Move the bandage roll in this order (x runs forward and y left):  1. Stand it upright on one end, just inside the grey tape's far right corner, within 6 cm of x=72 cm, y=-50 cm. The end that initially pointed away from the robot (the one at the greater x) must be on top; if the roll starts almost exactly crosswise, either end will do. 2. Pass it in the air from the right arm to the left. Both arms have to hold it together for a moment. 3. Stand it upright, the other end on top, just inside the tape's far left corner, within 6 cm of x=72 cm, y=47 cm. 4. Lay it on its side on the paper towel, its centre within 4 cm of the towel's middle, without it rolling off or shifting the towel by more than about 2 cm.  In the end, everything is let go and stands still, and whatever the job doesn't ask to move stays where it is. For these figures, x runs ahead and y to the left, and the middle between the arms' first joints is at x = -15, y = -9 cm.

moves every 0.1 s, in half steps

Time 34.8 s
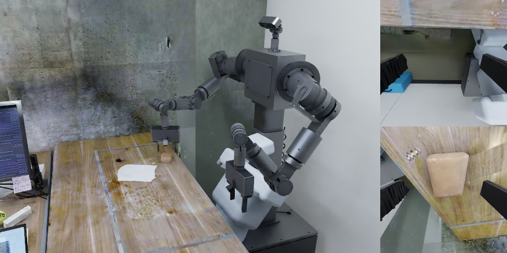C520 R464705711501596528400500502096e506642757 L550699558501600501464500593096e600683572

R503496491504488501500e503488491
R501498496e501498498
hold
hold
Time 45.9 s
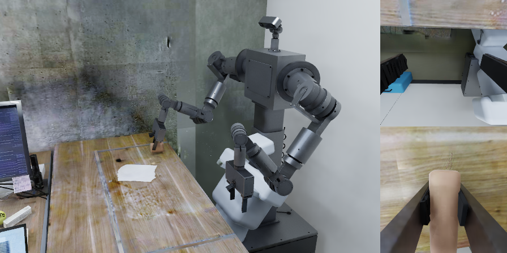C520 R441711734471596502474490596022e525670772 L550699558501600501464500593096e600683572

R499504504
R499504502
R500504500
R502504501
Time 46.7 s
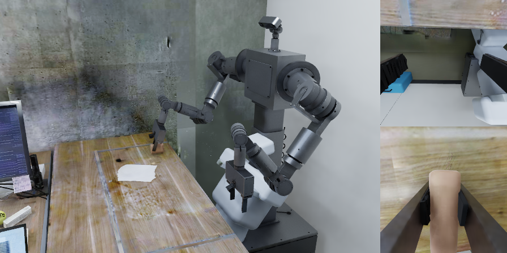C520 R441713735471596503474489596022e525671773 L550699558501600501464500593096e600683572

R500502500
R500504500
R500506500
R500504500502500501520e495506509
R500500500502500501520e495504509
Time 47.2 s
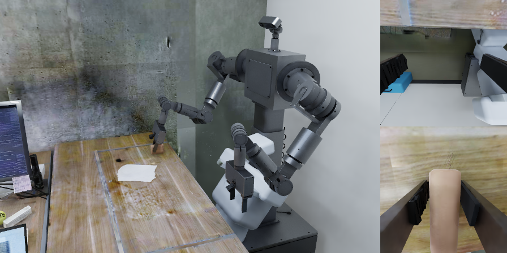C520 R441714734471596503474489596039e525671774 L550699558501600501464500593096e600683572

R499500502499500502505
hold
hold
hold
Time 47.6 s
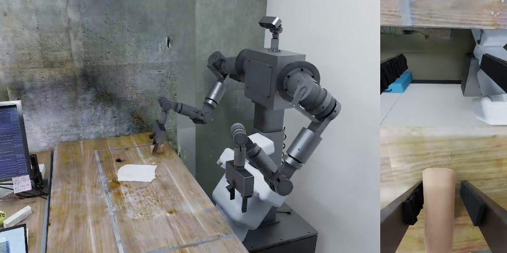C520 R441714735470595503474489596042e524671774 L550699558501600501464500593096e600683572

R500500500505502487500
R503500499508504471500
R498496499507504470500
R498498499507502470500
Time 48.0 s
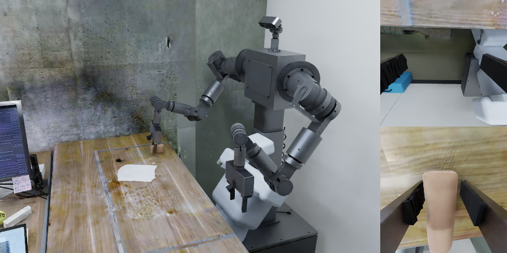C520 R442714735490599509474489596042e513662770 L550699558501600501464500593096e600683572

R498498499507504470500
R497496501508504471500
R500496500509504469500
R498494499507504470500
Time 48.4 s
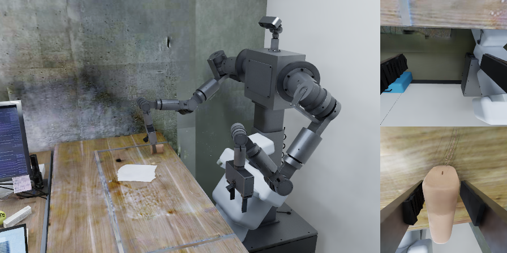C520 R443714735512598515474488596042e499650768 L550699558501600501464500593096e600683572

R498498499504502484500
R497498501
hold
hold
hold
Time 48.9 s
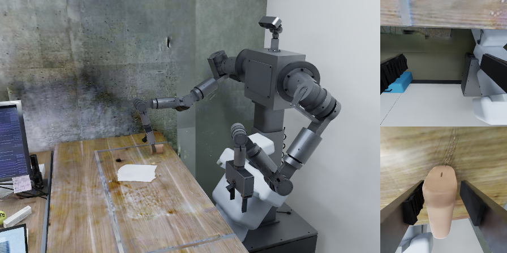C520 R442714735518597516474489596042e493644769 L550699558501600501464500593096e600683572

R500502500500500500470
R500500500500500500470
R500500500500500500490
R500500500500500500491
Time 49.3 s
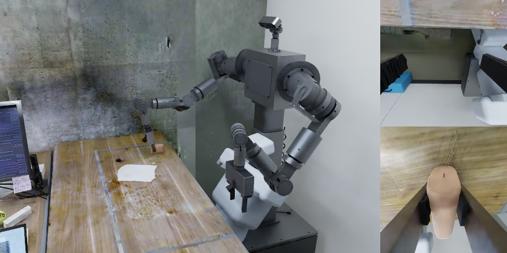C520 R442714735518597516474489596023e493644769 L550699558501600501464500593096e600683572

R500500500500500500491
R500488500
R500476500
R500480500
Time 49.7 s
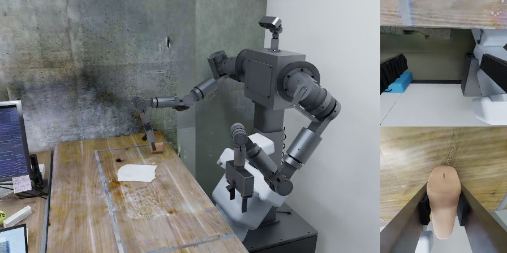C520 R442711735519597516474489596023e493643769 L550699558501600501464500593096e600683572

R500480500
R501476498
R499480497
R498492499
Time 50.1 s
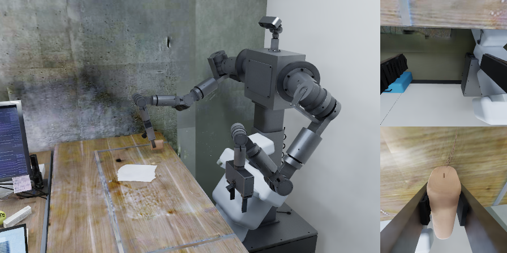C520 R442707735519597516474489596023e493642768 L550699558501600501464500593096e600683572

hold
hold
hold
R469494497505504517490e507500492
R400468489511514557490e525502479
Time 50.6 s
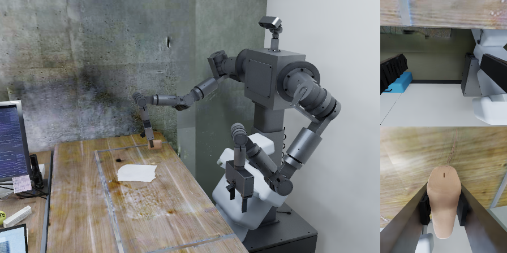C520 R435705734506598519480483596022e494642767 L550699558501600501464500593096e600683572

R361430477512520583490e537506469
R394426476506512566490e530504475
R462464486501504526490e514502490
R497496497
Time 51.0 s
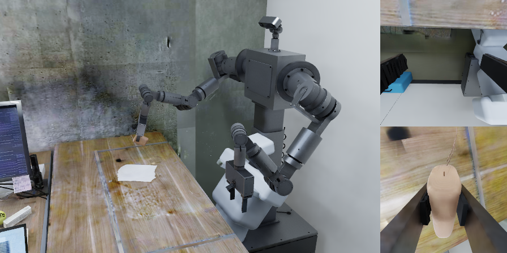C520 R418694731472593524496474596022e499643762 L550699558501600501464500593096e600683572

hold
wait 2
R493500502501500503490e501504503
R473506509500504511490e499510508
R448512521501508522490e499520515
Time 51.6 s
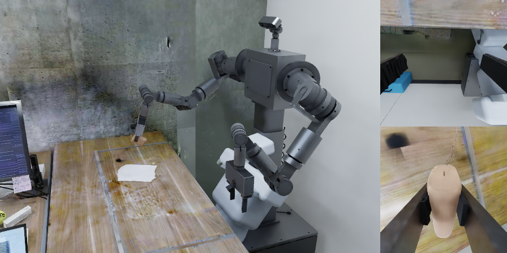C520 R415695732468592524498474597022e499643763 L550699558501600501464500593096e600683572

R427516531502510530490e496528522
R410514535501510539490e495534530
R398512539499508544490e496538535
R396508539498506546490e496542541
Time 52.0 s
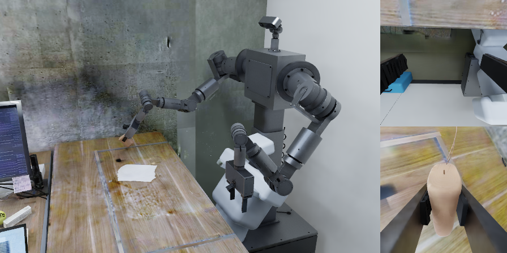C520 R395697739444579527513476596022e498650769 L550699558501600501464500593096e600683572

R397502532497502550490e494542545
R404498529495496549490e497546550
R415498518494490547490e498546552
R429500508492486544490e499542551
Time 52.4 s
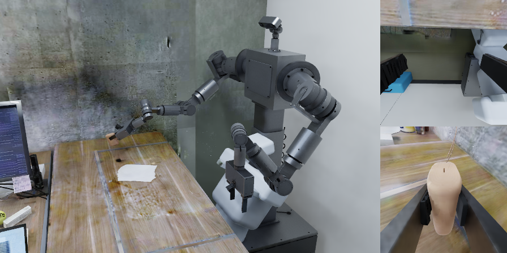C520 R371696743415549519516489598022e497661781 L550699558501600501464500593096e600683572

R446502497493482538490e500538551
R461506490493478531490e501534549
R474510484492476527490e502532546
R486514480493478519490e502526541
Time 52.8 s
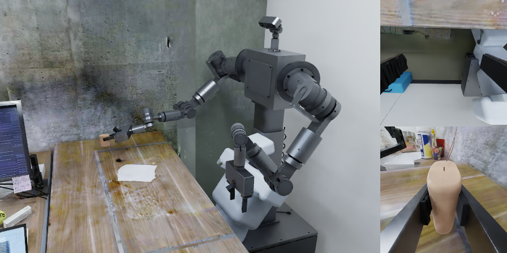C520 R363696740405530503502497600022e497668791 L550699558501600501464500593096e600683572

R494516483495482513490e501518532
R500514489497486509490e502514524
R502508494499492504490e503510516
R501504498e501502504
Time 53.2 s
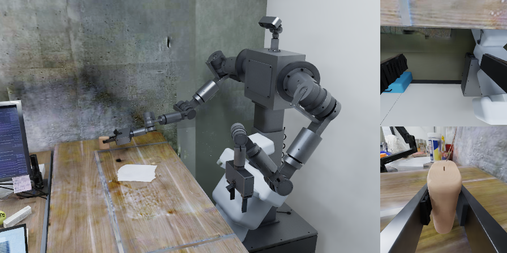C520 R362699737403523492492500600022e498671796 L550699558501600501464500593096e600683572

hold
hold
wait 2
R500512500498500499506
R500524500499498497500
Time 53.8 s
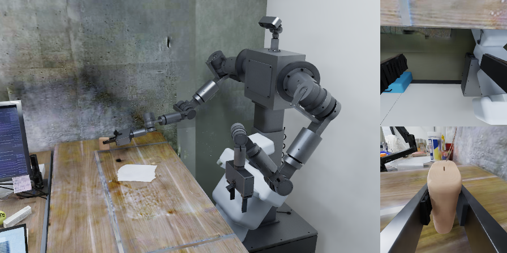C520 R362701737403523492492501600022e498671796 L550699558501600501464500593096e600683572

R500526500
R499526502501500496500
R500520500
R498514499
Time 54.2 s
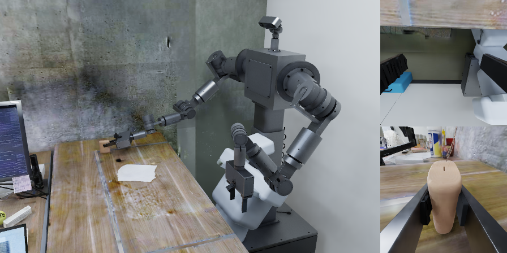C520 R362706737404525491491500600022e497670795 L550699558501600501464500593096e600683572

R498510499
R500506500
R502504501500500500540
R500502500500500500540
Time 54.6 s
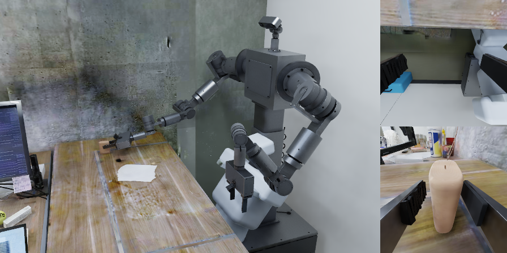C520 R362708737404525491491500600053e497670795 L550699558501600501464500593096e600683572

R500500500500500500526
R500500500500500500510
hold
hold
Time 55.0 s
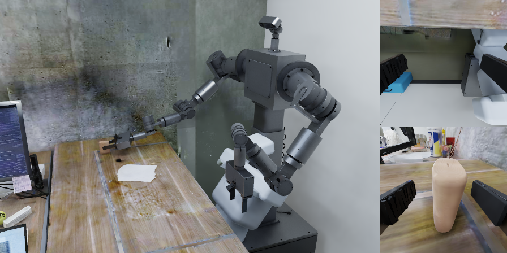C520 R362708737404525491491500600071e497670795 L550699558501600501464500593096e600683572

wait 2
R504488499500500494500
R508478501500500487500
R509480503501500485500
R508476501501500485500
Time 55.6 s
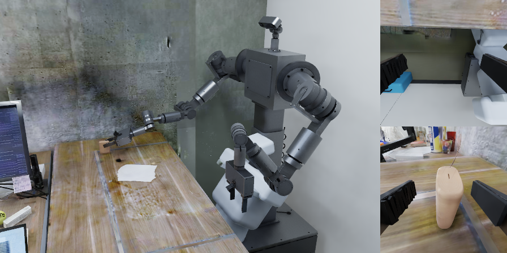C520 R364703737406534491490500600071e498671796 L550699558501600501464500593096e600683572

R508476501501500485500
R508476501501500485500
R508476501501500485500
R508474501501500485500
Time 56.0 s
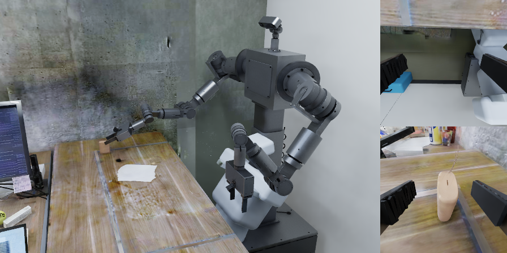C520 R366699738411545492491500600071e497670795 L550699558501600501464500593096e600683572

R508474501501500485500
R503484499500500494500
R498496499
hold
